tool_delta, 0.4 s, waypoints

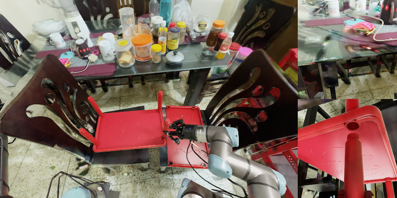R 74 655 274, -80 51 32, -37 1 -93, 27. L -703 472 356, 5 52 85, 100 2 -7, 87. Camera 909, -3 80 60, 100 3 0

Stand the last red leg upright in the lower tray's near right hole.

R509500506500500500473
